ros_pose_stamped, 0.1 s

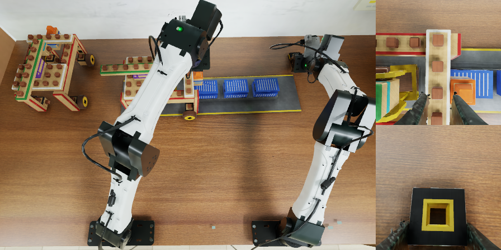R 634 -398 20, 70 4 -72, 6 -100 1, 44. L 482 38 216, 47 3 -88, 3 -100 -2, 22. Camera 60 36 785, 36 1 -93, 0 -100 -1
right_pose: {position: {x: 0.6341, y: -0.3977, z: 0.0201}, orientation: {x: -0.926, y: -0.029, z: -0.376, w: 0.008}}
right_gripper: {position: 0.0439}
left_pose: {position: {x: 0.4824, y: 0.0375, z: 0.2156}, orientation: {x: -0.970, y: -0.014, z: -0.241, w: 0.015}}
left_gripper: {position: 0.0215}

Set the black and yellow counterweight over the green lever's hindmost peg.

right_pose: {position: {x: 0.6314, y: -0.3944, z: 0.0544}, orientation: {x: -0.924, y: -0.037, z: -0.380, w: 0.007}}
right_gripper: {position: 0.0000}
left_pose: {position: {x: 0.4589, y: 0.0446, z: 0.2337}, orientation: {x: -0.969, y: 0.007, z: -0.247, w: -0.013}}
left_gripper: {position: 0.0614}
